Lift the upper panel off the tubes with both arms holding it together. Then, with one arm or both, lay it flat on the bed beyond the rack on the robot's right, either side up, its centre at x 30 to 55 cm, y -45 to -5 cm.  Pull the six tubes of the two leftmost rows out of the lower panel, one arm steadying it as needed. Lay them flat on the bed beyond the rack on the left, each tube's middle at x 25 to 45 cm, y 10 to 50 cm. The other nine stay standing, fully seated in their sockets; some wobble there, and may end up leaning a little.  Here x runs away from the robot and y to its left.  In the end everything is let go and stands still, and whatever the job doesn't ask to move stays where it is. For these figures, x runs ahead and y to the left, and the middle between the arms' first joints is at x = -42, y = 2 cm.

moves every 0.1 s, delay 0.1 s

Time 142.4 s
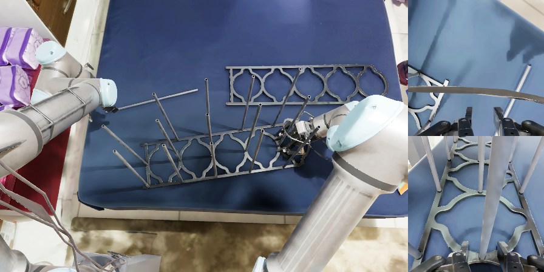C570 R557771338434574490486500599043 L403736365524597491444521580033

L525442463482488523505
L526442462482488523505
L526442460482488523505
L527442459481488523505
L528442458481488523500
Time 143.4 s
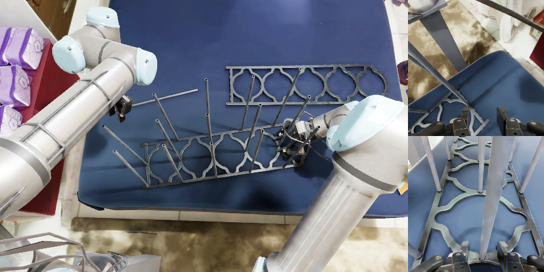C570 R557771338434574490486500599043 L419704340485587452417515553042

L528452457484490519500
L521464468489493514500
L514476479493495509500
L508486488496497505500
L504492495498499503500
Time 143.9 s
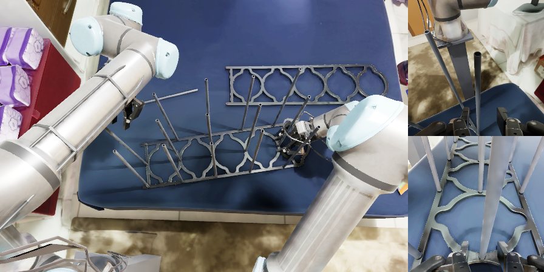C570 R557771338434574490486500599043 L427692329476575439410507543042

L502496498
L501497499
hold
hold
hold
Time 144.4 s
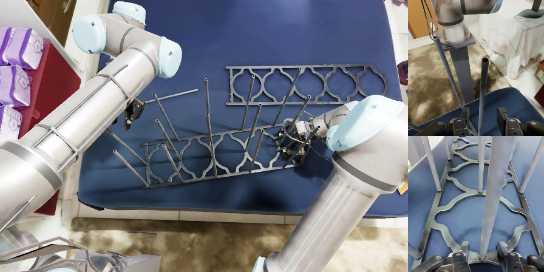C570 R557771338434574490486500599043 L427690328475574437410506543042

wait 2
L496494492
L491487484
L489483479501500499491
L487481476500500499491
L489484479500500499483
L490487483500499500483
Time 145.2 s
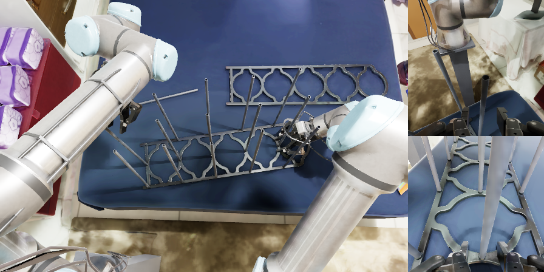C570 R557771338434574490486500599043 L425687324475574438410506543038

L493491487500499500467
L495493490500499500468
L497496493500499500475
L498497495500500500476
L498499497500500500490
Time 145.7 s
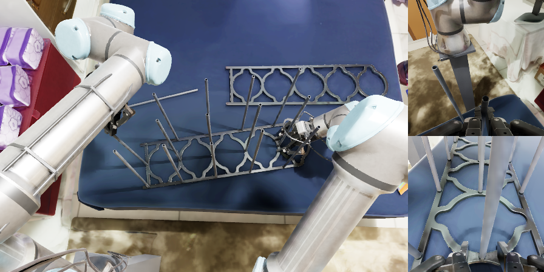C570 R557771338434574490486500599043 L424684320475574438410506543009

L499499498500500500492
L499496499500500500492
L498492499500500500492
L498481499
L497471499
L490464503506500498492
L481461506511499497492
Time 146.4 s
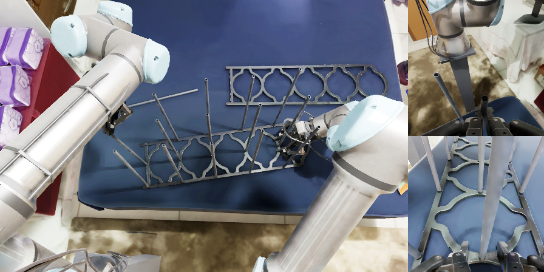C570 R557771338434574490486500599043 L423680320475574438410506543008

L468459511517499495492
L458458515522499494492
L452460517523499494492
L449463517523499495492
L461473513517499496492
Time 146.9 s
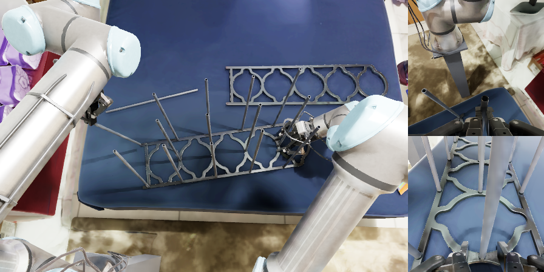C570 R557771338434574490486500599043 L414668323480585452410503543008

L473482509511499498492
L485490505506500499492
L492495502503500499492
L496498501
L498499500
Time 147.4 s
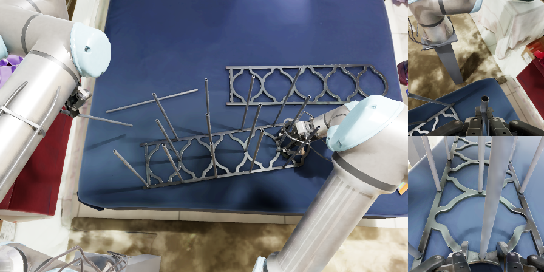C570 R557771338434574490486500599043 L406662326482591462410500543008

hold
hold
L501503502
L504510510500501496492
L509522521500502492492
L514537535500504486492
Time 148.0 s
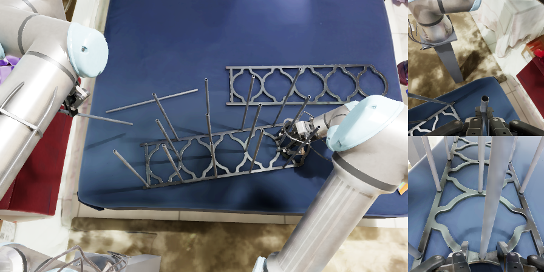C570 R557771338434574490486500599043 L406663327483591463410501543008

L517553550501506481492
L519568564502508476492
L519582576505510471492
L516595586508512467492
L511576568507510474492
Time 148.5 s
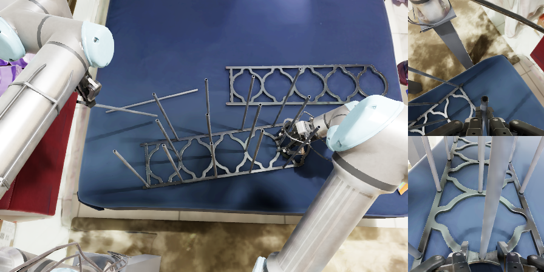C570 R557771338434574490486500599043 L410679342500594465415519549008

L507584572510512472492
L501591574514513470492
L495604580518516467492
L494585564516513473492
L488591563519514473492
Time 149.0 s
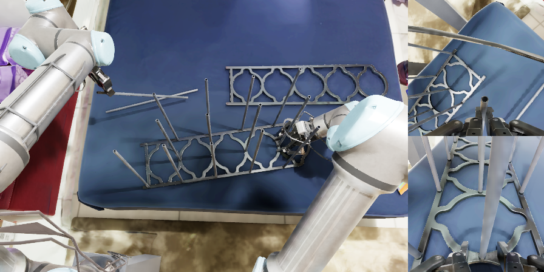C570 R557771338434574490486500599043 L412706365526593474431536563008

L483595560523514473492
L476603559528516472492
L470607554532517472492
L465606545535517473492
L463599535536516476492
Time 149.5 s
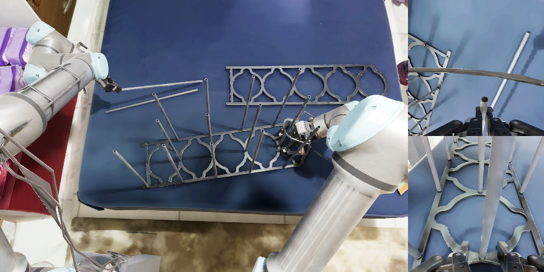C570 R557771338434574490486500599043 L407735383550586491453535581008

L464590524535514480492
L466579515533512483492
L470567507529510487492
L476554502524508490492
L482539499518506493492
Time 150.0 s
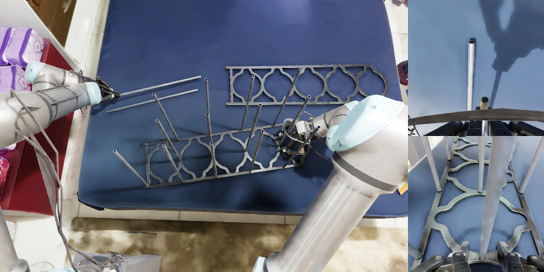C570 R557771338434574490486500599043 L396760391567574511471511595008

L489526499511504496492
L494515499506502498492
L498509499503501499492
L500505500
L501504500
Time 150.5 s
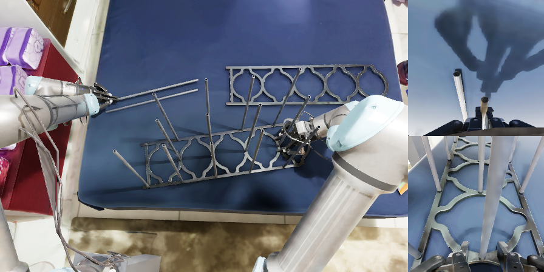C570 R557771338434574490486500599043 L392767390570569517475501597008

L501503499
L501503499
L501502500
hold
hold
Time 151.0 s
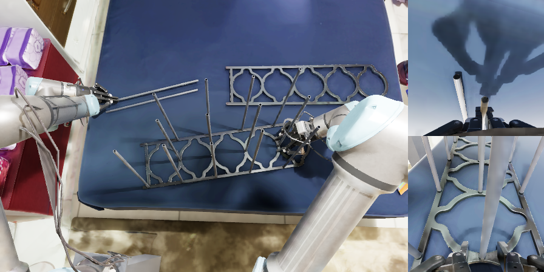C570 R557771338434574490486500599043 L392768390571569518475500597008

hold
L500504500500500501492
L500509500499500503492
L500510500499500503514
L500510500499500502511
L500507500500500501511
L500504500500500501511
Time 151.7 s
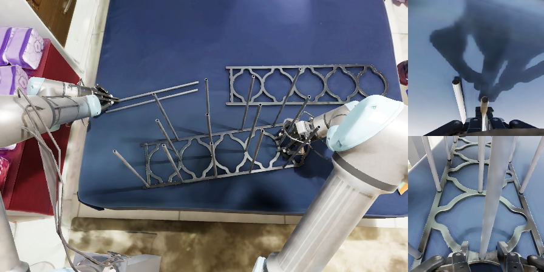C570 R557771338434574490486500599043 L392770390569570517475501597013

L501493497496498504500
L503483494493495507500
L507469486487491511500
L511457479484488515500
L515451471481486517506
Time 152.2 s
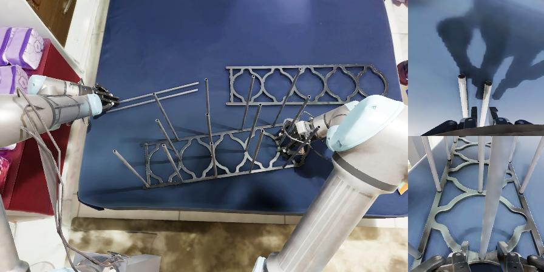C570 R557771338434574490486500599043 L393768389565574515472505596019

L518447465480485519506
L521446460479484519508
L522445456478483520508
L523445453478483520505
L524446451478483520505
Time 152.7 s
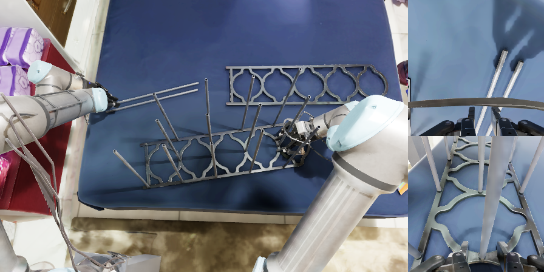C570 R557771338434574490486500599043 L399753379548587507455518588026

L525446450478483520505
L525446449478484520505
L526446448478484520500
L526446447478484520500
L527447446478484520500
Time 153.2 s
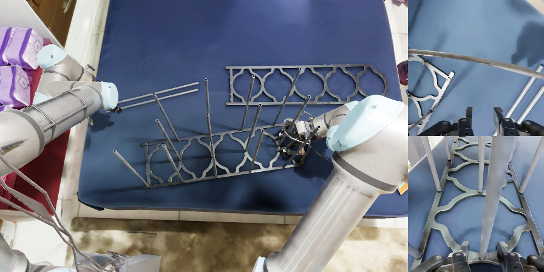C570 R557771338434574490486500599043 L407737364529595491437526573032

L527447445478484520500
L527447444478484520506
L527447444478484520506
L527447445479484520508
L527447445479484521508
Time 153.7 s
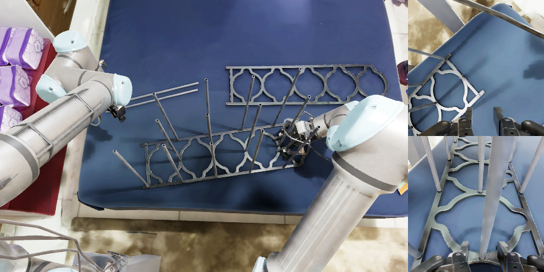C570 R557771338434574490486500599043 L415722348513595472420526554035

L527447444478484521505
L527448444478484521500
L528448444478483520500
L528448443478483520500
L528449443478483520500
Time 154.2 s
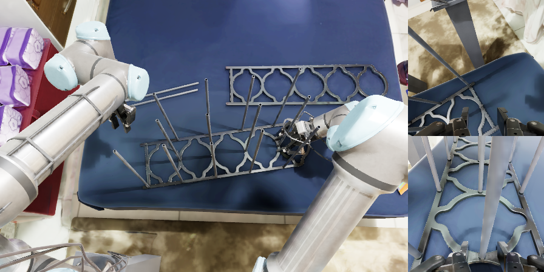C570 R557771338434574490486500599043 L423707331499587451408518534042

L528449443478484520500
L526453447480485519500
L524457452482487517500
L517468465487490512500
L511478477492494508500
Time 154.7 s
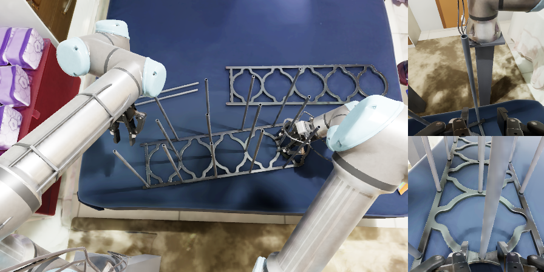C570 R557771338434574490486500599043 L431694315493574433401505516043

L506487487496496504500
L503493494498498502500
L501496497
L500497499
L500498499
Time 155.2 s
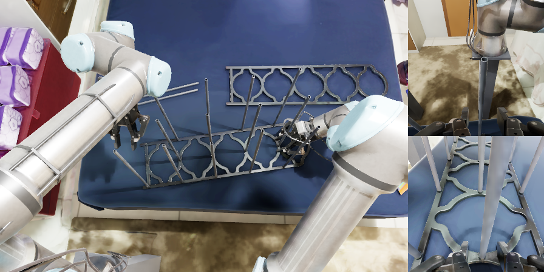C570 R557771338434574490486500599043 L434690311492569428401500511043

hold
hold
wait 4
L499495491
L498488482
L497484476500500500490
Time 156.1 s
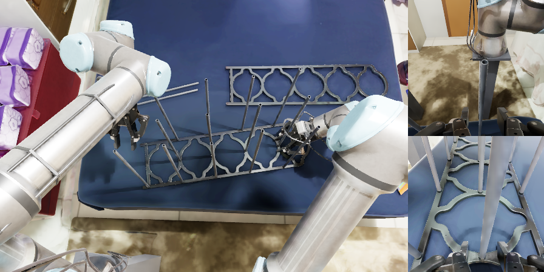C570 R557771338434574490486500599043 L434689310492570429401500511043

L497482473500500501490
L498485477500500501482
L498488481500500501482
L499491486500500500467
L499494490499500500468
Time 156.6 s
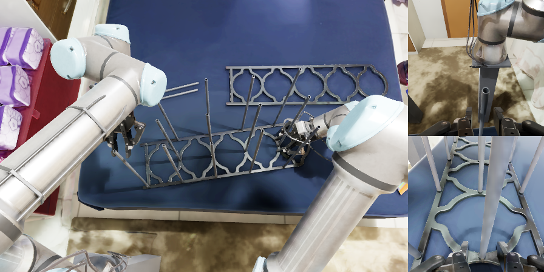C570 R557771338434574490486500599043 L433684304492570429401500511029

L499496493499500500475
L500498496499500500476
L500499497500500500490
L500499498500500500493
L500495499500500500493
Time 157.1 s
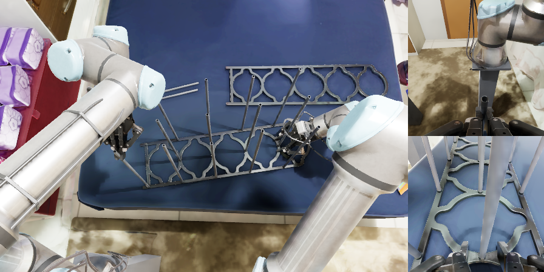C570 R557771338434574490486500599043 L433683302492570429401500511008

L500491500500500500493
L500481501
L500471502
L487459510507500499493
L474450518514500499493
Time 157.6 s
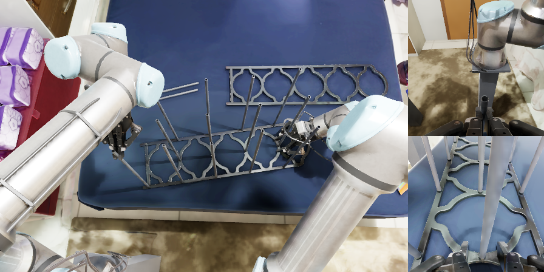C570 R557771338434574490486500599043 L433679302492570429401500512008

L460448526519500498493
L451448532522500498493
L459461526518500498493
L471473519513500499493
L483484511508499499493
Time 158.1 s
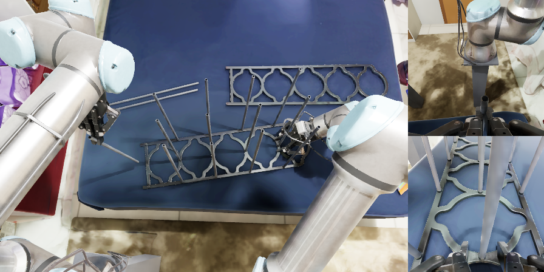C570 R557771338434574490486500599043 L422665308493581441401500512008

L491492506504499500493
L496496504
L498498503
L499499502
hold
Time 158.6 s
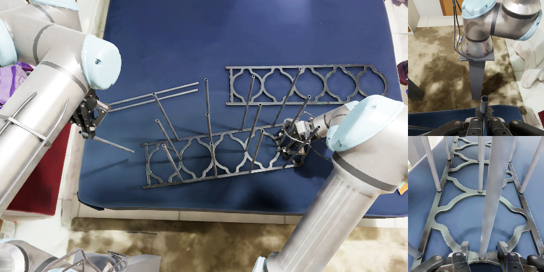C570 R557771338434574490486500599043 L419662310494584445401500511008

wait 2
L501502502500501499493
L503507508500501497493
L507514517501503493493
L510523529502504489493
L514533542503506484493
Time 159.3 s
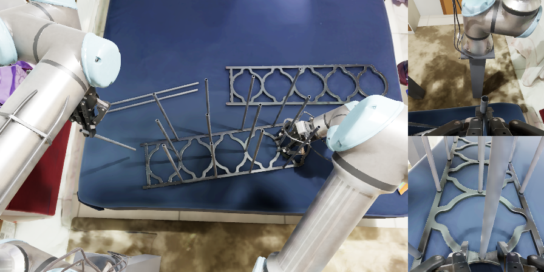C570 R557771338434574490486500599043 L420663312495584446401502512008

L516543555505507480493
L516553567507509476493
L515562578509511472493
L512571586512512470493
L508578593515514468493
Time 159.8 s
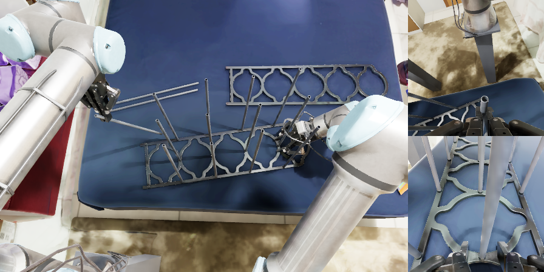C570 R557771338434574490486500599043 L424676329510587451405522520008

L502585598519515466493
L500567575515512474493
L494571576518513474493
L489576577521515474493
L482586583526517472493
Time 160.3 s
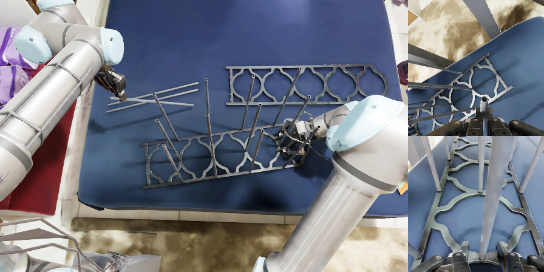C570 R557771338434574490486500599043 L425698355531588463419545538008

L475594585530518471493
L478574565524514478493
L473576561527515479493
L468578557529515481493
L462584556533516481493
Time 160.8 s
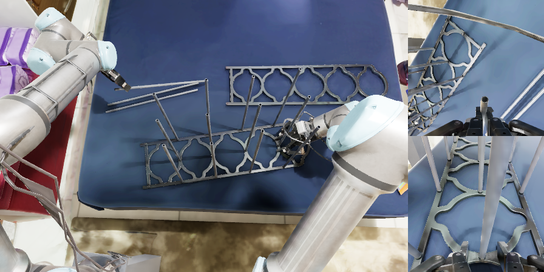C570 R557771338434574490486500599043 L419722378549585480440550563008

L457588552536517481493
L454587545537517483493
L453583537537516485493
L455577528535515488493
L458569520533514490493
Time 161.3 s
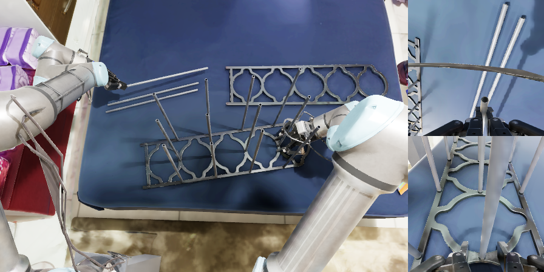C570 R557771338434574490486500599043 L407747394563578500461532587008

L462561513530512493493
L467551508526510494493
L474541504521508496493
L481530501515505497493
L489520500509503498493
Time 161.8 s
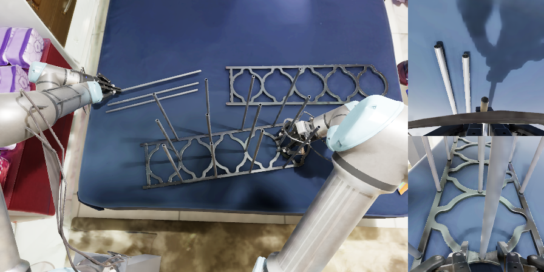C570 R557771338434574490486500599043 L395764398570570515474506596008

L494512499505502499493
L498507499
L499504499
L500503499
L500503499
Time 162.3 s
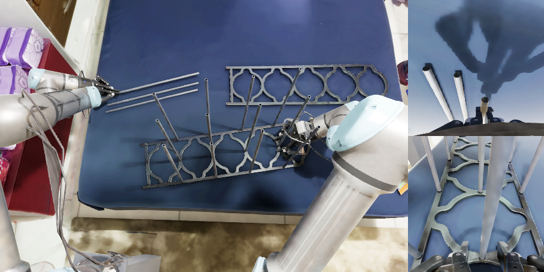C570 R557771338434574490486500599043 L393768399571568517476501597008

L501502499
L501502499
hold
L500505499500500501493
L500509500499500503493
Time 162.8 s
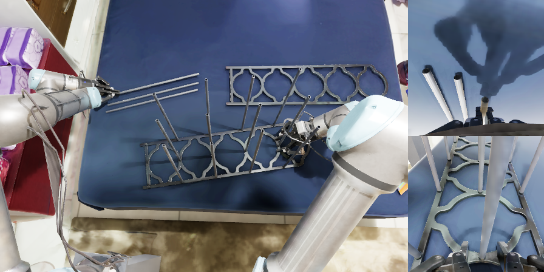C570 R557771338434574490486500599043 L393768398571568517476501597008

L500510500499500503514
L500510500499500503512
L501507500500500502512
L501504500500500501512
L503492499497498504505
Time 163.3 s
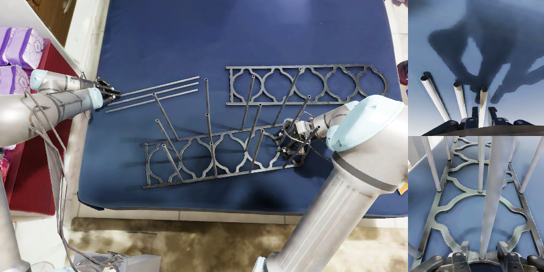C570 R557771338434574490486500599043 L393771398569570517476501597018

L505482497493495507500
L512468491489492513500
L518456488485489517500
L525450483483488520500
L530446479482487521500
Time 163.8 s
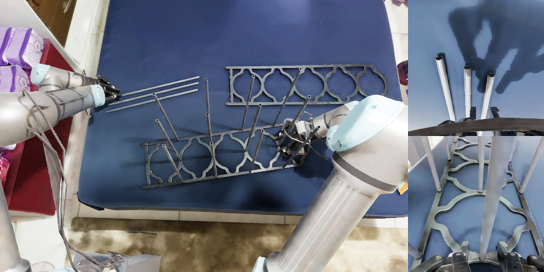C570 R557771338434574490486500599043 L395766397562577514470506595022

L534444476481486522506
L536444473481486522506
L538443472481485523508
L540444470481485523508
L542443469481485523505
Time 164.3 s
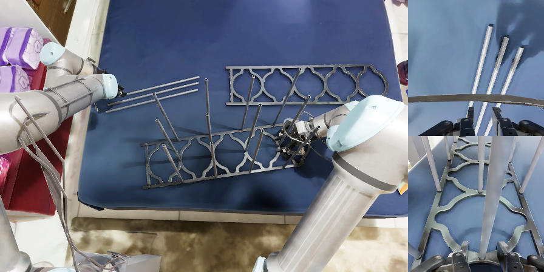C570 R557771338434574490486500599043 L406750390541591504455516588028

L543443468481486523505
L544443467480486523505
L545443467480486523505
L546443467481486523505
L547442467481486523505
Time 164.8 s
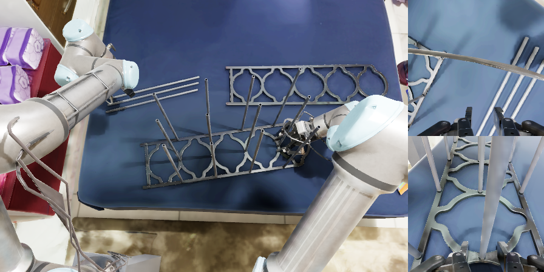C570 R557771338434574490486500599043 L419734380519597489438521575034

L548442466481486523505
L549442466481486523505
L550441465481486523505
L550441465481486523500
L552441464481486523500
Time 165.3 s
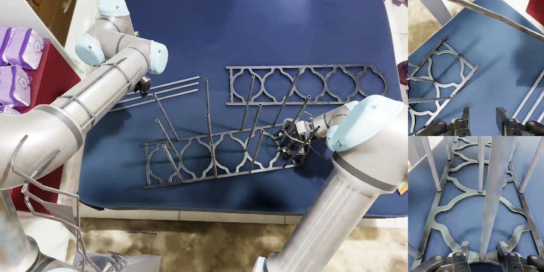C570 R557771338434574490486500599043 L433718370499595470423519561039

L552441463481486523500
L554443462481486523500
L554443462480486523500
L551447464482487521500
L548451467483488519500
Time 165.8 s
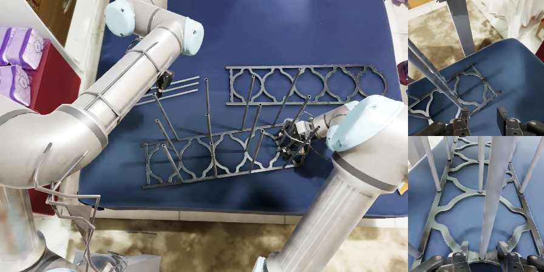C570 R557771338434574490486500599043 L449701359484585450412510546042

L535464476488491514500
L523476484492494510500
L513486491496497506500
L506493495498499503500
L503496498
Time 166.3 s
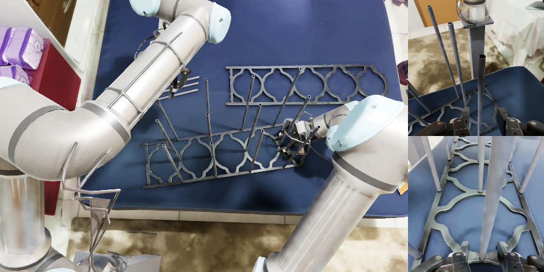C570 R557771338434574490486500599043 L458691353478576438407503537042

L501498499
hold
hold
hold
hold
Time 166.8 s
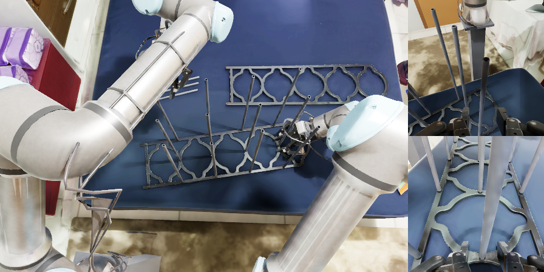C570 R557771338434574490486500599043 L459690352477575438407502537042

hold
L496494491
L492488482
L489484476501500499491
L488481474501500499491
L490483477501500499483
L492486481500500499483
L495490486500500499467
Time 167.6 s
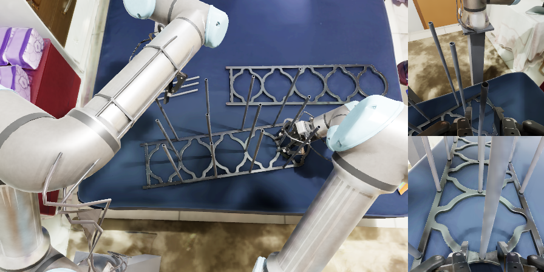C570 R557771338434574490486500599043 L456687346477575438407502537033

L496492490500500500468
L498495494500500500475
L499496496500500500476
L499497498500500500490
L500498498500500500492
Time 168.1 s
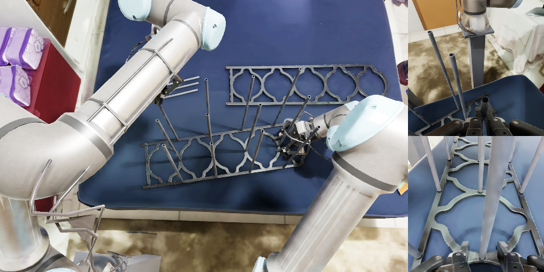C570 R557771338434574490486500599043 L455685344477575438407502537008

L499494498500500500492
L499490498500500500492
L499480499
L499471499
L490464502507499498492
L481460505513499496492
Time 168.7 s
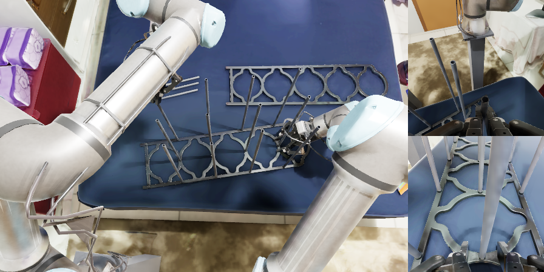C570 R557771338434574490486500599043 L455681343477575438407502537008

L466457508519499494492
L453456511523499493492
L447458512524499492492
L444460513523500493492
L457470510517500494492
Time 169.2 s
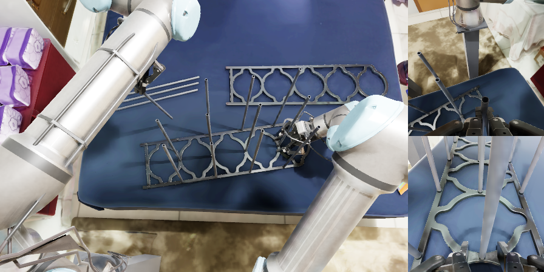C570 R557771338434574490486500599043 L445668345482586453407501537008

L470480507512500496492
L483489504507500498492
L491495502504500499492
L495498501
L497499501
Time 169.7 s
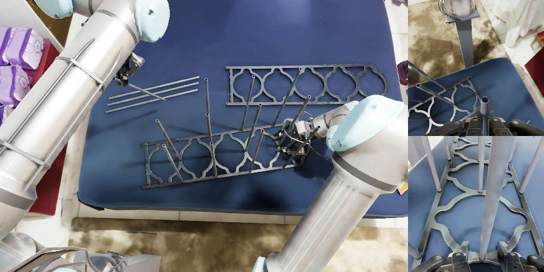C570 R557771338434574490486500599043 L436662347486592464407500537008

hold
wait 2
L501503502
L503509508499501497492
L504520517499502493492
L506534529499504488492
